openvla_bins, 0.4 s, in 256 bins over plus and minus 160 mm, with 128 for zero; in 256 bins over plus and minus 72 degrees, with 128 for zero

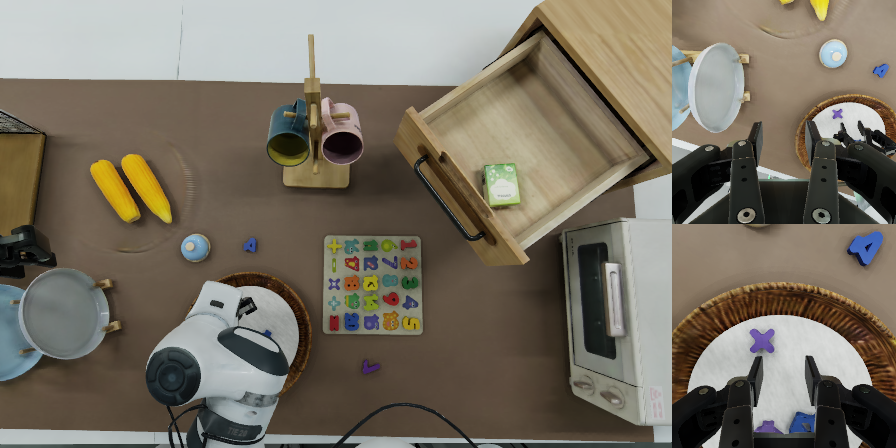R -224 185 774, -8 1 100, 88 -46 8, 40. L -423 57 504, 0 25 97, 94 -33 9, 40. Camera 859, 0 -15 -99

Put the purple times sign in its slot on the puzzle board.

118 133 135 128 128 128 115 128 128 128 128 128 128 117
